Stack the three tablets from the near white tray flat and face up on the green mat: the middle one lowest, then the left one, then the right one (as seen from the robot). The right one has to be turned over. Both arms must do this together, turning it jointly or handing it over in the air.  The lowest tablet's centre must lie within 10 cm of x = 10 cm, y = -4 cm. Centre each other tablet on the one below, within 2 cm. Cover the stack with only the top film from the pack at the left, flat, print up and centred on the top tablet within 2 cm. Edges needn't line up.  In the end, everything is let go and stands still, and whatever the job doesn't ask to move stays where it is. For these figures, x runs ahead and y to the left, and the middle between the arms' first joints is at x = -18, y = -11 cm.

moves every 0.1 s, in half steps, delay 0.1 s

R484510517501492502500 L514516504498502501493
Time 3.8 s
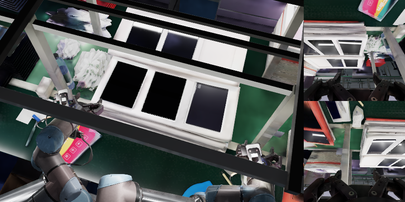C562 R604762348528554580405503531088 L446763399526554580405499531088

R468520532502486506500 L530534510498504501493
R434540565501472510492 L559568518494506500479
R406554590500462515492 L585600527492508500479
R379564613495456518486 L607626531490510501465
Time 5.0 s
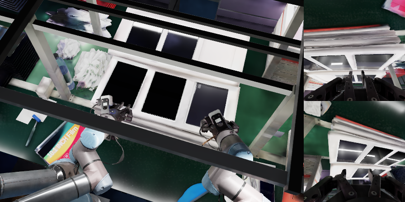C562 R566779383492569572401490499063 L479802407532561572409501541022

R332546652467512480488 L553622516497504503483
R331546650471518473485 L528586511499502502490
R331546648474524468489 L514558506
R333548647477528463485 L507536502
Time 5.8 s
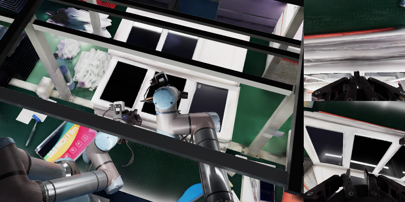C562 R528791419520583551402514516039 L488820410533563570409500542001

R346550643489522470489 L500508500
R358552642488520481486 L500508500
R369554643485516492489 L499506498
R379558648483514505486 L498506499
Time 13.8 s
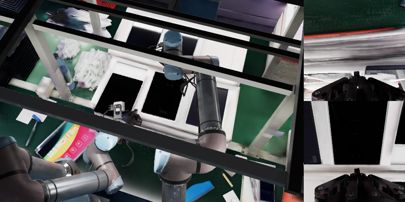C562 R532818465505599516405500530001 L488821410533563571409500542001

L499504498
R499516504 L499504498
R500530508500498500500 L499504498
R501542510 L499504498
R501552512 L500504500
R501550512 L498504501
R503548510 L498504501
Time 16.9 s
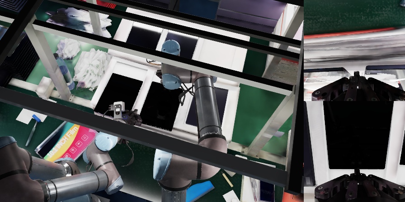C562 R527826451502600507404500529001 L488821410533563571409500542001

R503502503 L498504501
R503502503 L498504501
R502502501 L499504498
L499504498
L499504498
L500504500
R502504508498500501500 L498504501
R503506516 L498504501
R502508514 L498504501
R500508508 L499504498
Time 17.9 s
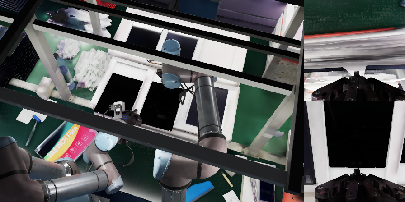C562 R528827452502600507404500529001 L488821410533563571409500542001

R498506499 L499504498
R495502489 L499504498
R492500479496500501500 L499504498
R490500472 L499504498
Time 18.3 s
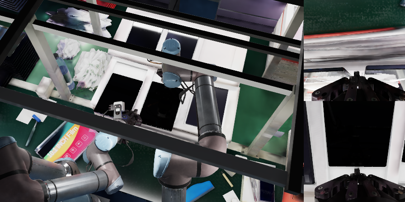C562 R528828453502600506404500529001 L488821410533563571409500542001

R488494468494500502500 L500504500
R487496464494500502500 L500504500
R490496472 L500504500
R489496478 L500504500
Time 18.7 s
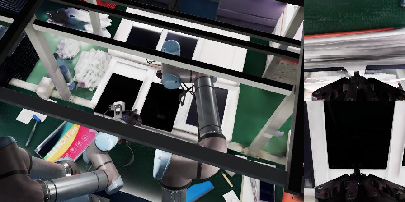C562 R528828450502600504404501529001 L488821410533563571409500542001

R492498486 L499504498
R493498490 L498504499
R494498493 L498504499
R494498495 L498504499
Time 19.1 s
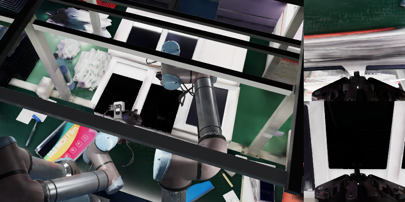C562 R527827448502600503404501529001 L488821410533563571409500542001

R497498497 L499504498
R497498497 L500504500
L500504500
L500504500
L500504500
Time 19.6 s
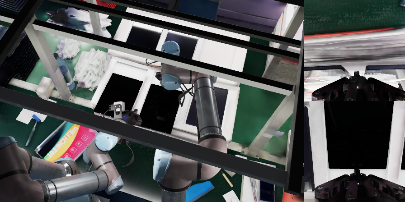C562 R527827448502600503404501529001 L488821410533563571409500542001

L499504498
L498504499
L499504498
R507480504 L498504499
R512460507 L498504499
R546448507502500499500 L498504501
R578444508505500496500 L498504501
R623454506508500493500 L499504498
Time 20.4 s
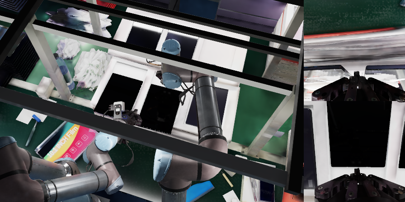C562 R528824448501600503404501529001 L488821410533563571409500542001

R659464501510500491500 L500504500
R687476499513500488500 L500504500
R703482497513500486500 L500504500
R706486500510500485500 L500504500
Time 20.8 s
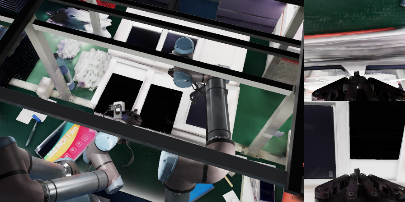C562 R545819448505600507404502529001 L488821410533563571409500543001

R705490502506502484500 L499504498
R687492504506502484500 L499504498
R670492504509502487500 L499504498
R634500509512500490500 L499504498
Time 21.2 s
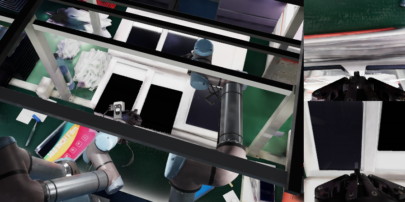C562 R569818448511599510405507530001 L488821410533563571409500542001

R606506513515500494500 L499504498
R570508511512500497500 L500504500
R542506508508500498500 L498504501
R523504506 L498504501
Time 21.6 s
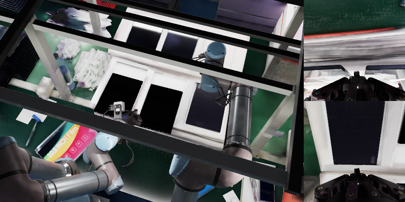C562 R582818449514598515405509530001 L488821410533563571409500542001

R513502502 L499504498
R507502502 L499504498
R504500501 L499504498
R504500501 L500504500
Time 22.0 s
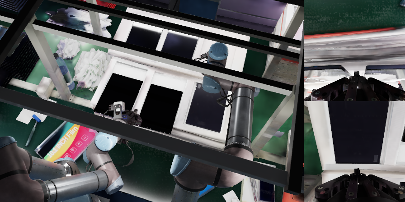C562 R584818450514598516405509530001 L488821410533563571409500542001

L500504500
L500504500
L498504501
L500504500
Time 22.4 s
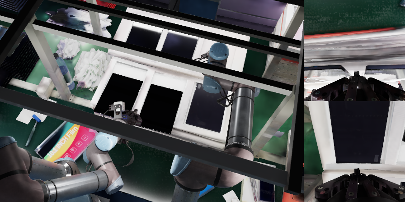C562 R584818450514598517405509530001 L488821410533563571409500542001

L499504498
R498504501508498498500 L499506498
R498506501513498496500 L499506498
R499510498521498494500 L500506500
R499510498525498493500 L498508499
R500516500519498494500 L498508499
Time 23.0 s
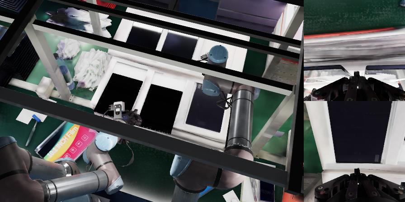C562 R585819450515596521405509530001 L488821410533563571409500542001

R501520504513498496500 L498508499
R502528508508498498500 L498506499
R503534510 L498506499
R503538512 L498506499
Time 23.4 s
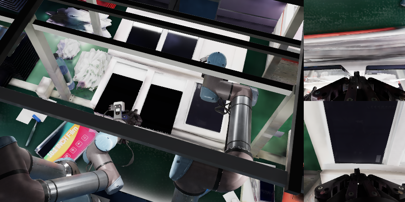C562 R585821450517594528405509530001 L488821410533562571409500542001

R503542512 L498506499
R503538512 L498506499
R503534510 L498506499
R502530506 L498506499
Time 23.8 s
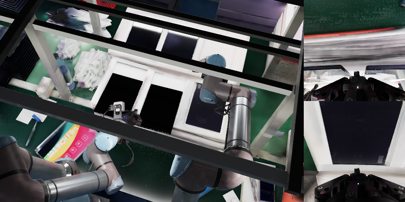C562 R585825452517594528405509530001 L488821410533562571409500542001

R501526502 L498506499
R499522498 L499506498
R499518496 L499506498
R498516492 L499506498
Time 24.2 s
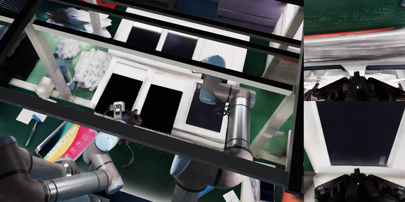C562 R585828452517594529405509530001 L488821410533562571409500542001

R497510488 L498506499
R495506485 L498506499
R494504481 L498506499
R494502481 L498506499
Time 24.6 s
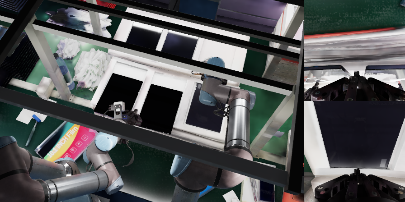C562 R585829451517594529405509530001 L488821410533562571409500542001

R494500479 L498506499
R495500483 L499506498
R496502487 L499506498
R497502490 L499506498
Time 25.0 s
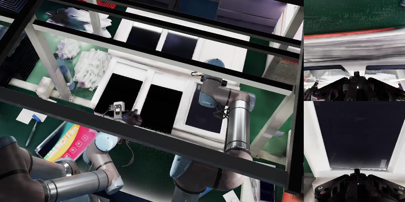C562 R585829449517594529405508530001 L488821410533562571409500542001

R498502494 L498506499
R497502497 L498506499
R497502497 L498506499
R497502497 L498506499
R497502497 L498506499
R496500493 L499506498
R494498487 L499506498
R492498481 L500506500
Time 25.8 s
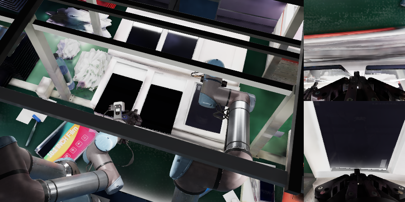C562 R584829449517594529405508530001 L488821410533562571409500542001

R492498479 L498506501
R495500491 L498506501
R499504504 L498506499
R503506512 L498504499
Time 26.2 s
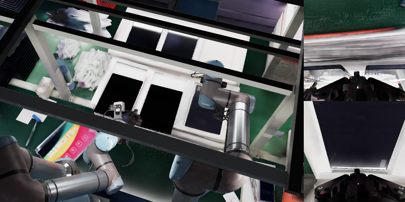C562 R584828447517594529405508530001 L488821410533562571409500542001

R505508515 L498504499
R504508513 L498504499
R502506508 L499506498
R498504499 L499506498
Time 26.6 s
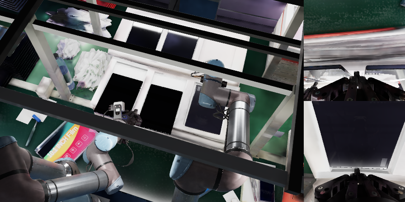C562 R584829448517594528405508530001 L488821410533562571409500542001

R495502491 L499506498
R493500483496500501500 L499506498
R492498479490502503500 L499506498
R492496473485502505500 L499506498
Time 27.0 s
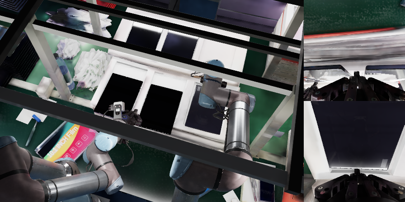C562 R584830448517594528405508530001 L488821410533562571409500542001

R488498468481502506500 L499506498
R487498464475502507500 L498506499
R486498460473502508500 L498506499
R486498458471502508500 L498506501
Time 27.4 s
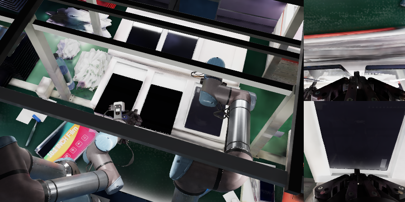C562 R583829444515597521405509530001 L488821410533562571409500542001

R485500456469504509500 L498506499
R485502455469504509500 L499506498
R485502455467504510500 L499506498
R485502456469504509500 L499506498
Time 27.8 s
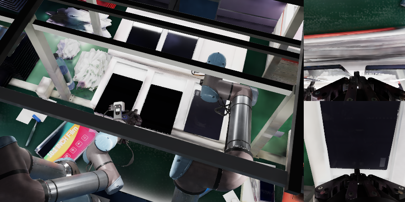C562 R582829439512599509405509530001 L488821410533562571409500542001

R485502456469502509500 L499506498
R487502462473502508500 L499506498
R487502464475502507500 L498506499
R490500474483502505500 L498506499
